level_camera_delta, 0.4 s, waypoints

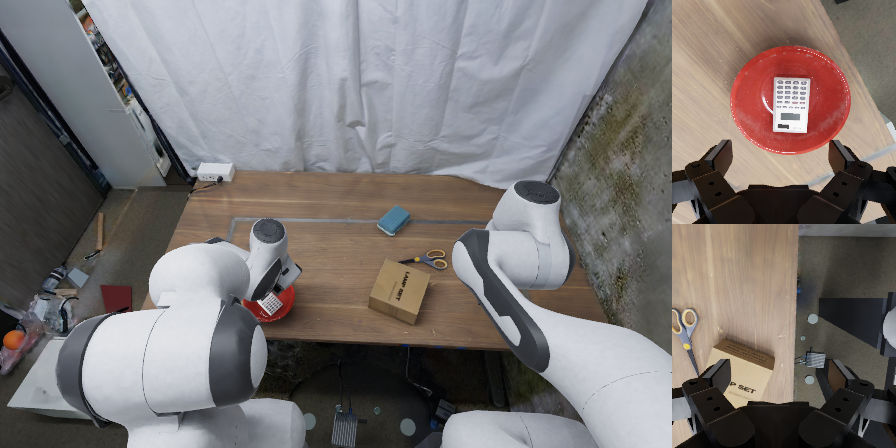R 327 762 415, 1 100 2, -5 2 -100, 85. L -216 935 525, -18 97 16, -64 0 -77, 85. Camera 1081, -1 78 62, 100 2 0

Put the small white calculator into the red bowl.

L504498486498501498501
